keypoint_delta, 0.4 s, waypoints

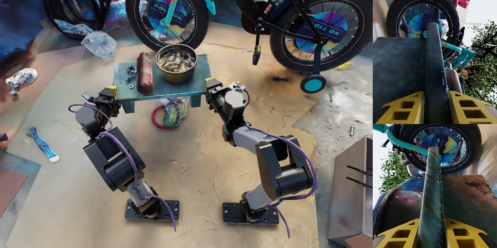R 74 645 579, -40 1 92, 0 100 -1, 18. L -276 647 546, 28 -6 96, -7 -100 -5, 20. Camera 890, -1 85 52, 100 1 0

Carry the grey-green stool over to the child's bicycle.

R634505465547499512547463516 L639508555541519485537478483
